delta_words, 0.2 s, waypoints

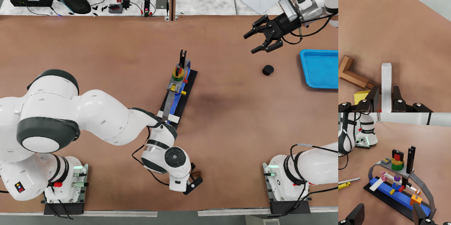R 316 645 538, -79 57 -21, -27 -1 96, 69. L 75 1019 59, 16 98 -12, -80 5 -60, 24. Camera 1046, 0 93 36, 100 0 0

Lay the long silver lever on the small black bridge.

R right 0 open 1 L left 2 tipaway 0 open 1
